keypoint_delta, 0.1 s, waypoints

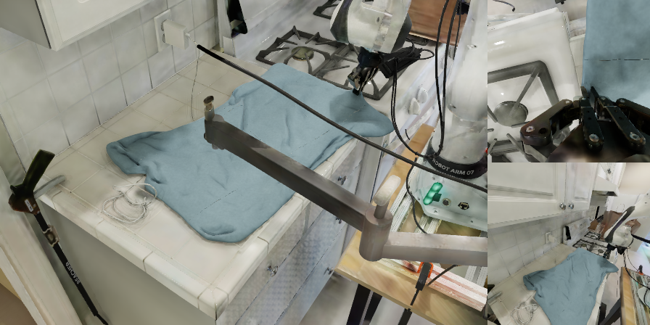R 338 809 1155, -10 98 15, -76 2 -65, 9. Camera 864, 0 69 72, 100 0 0

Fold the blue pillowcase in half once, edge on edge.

R493430479488501496500499508
